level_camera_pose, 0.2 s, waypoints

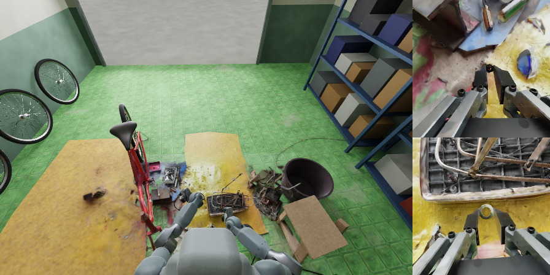R 140 1460 490, -7 88 47, 99 1 13, 22. L -217 1465 648, -45 80 40, 68 2 73, 11. Camera 1548, -1 74 67, 100 1 0
R535865373493588547599501513022 L446866412455580540568502573011

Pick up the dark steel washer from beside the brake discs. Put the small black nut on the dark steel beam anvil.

R517865375487588546596501526000 L436860416448577537561502579000
